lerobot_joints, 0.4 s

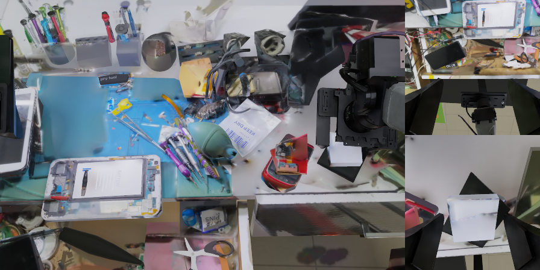R joints -2 110 71 -24 1 3, 415 -250 39, 44 -4 -90, -9 -100 0, 81. L joints 11 85 110 -88 4 9, 268 273 323, 47 1 -88, 0 -100 -1, 87. Camera -5 -1 721, 54 3 -84, 0 -100 -3
{"right_j1.pos": -2.2, "right_j2.pos": 110.0, "right_j3.pos": 71.0, "right_j4.pos": -24.5, "right_j5.pos": 1.1, "right_j6.pos": 2.6, "right_grip.pos": 93, "left_j1.pos": 10.9, "left_j2.pos": 84.5, "left_j3.pos": 110.0, "left_j4.pos": -87.9, "left_j5.pos": 4.5, "left_j6.pos": 9.4, "left_grip.pos": 100}

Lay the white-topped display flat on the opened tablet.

{"right_j1.pos": -2.0, "right_j2.pos": 109.8, "right_j3.pos": 70.6, "right_j4.pos": -24.2, "right_j5.pos": 1.7, "right_j6.pos": 2.7, "right_grip.pos": 48, "left_j1.pos": 10.9, "left_j2.pos": 84.5, "left_j3.pos": 110.0, "left_j4.pos": -87.9, "left_j5.pos": 4.5, "left_j6.pos": 9.4, "left_grip.pos": 100}
